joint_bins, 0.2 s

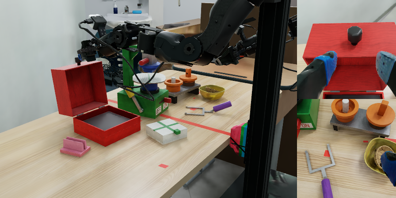R joints -44 48 -12 121 36 -22 -2, 226 -183 187, 85 13 -50, 14 -99 -1, 94. L joints -32 -17 9 65 -18 -5 29, 503 197 236, 91 -8 -42, -10 -99 -4, 44. Camera -266 912 470, 56 -75 -34, -80 -60 -1

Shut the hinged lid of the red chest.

128 128 128 128 128 128 128 255 122 129 127 122 125 127 130 122
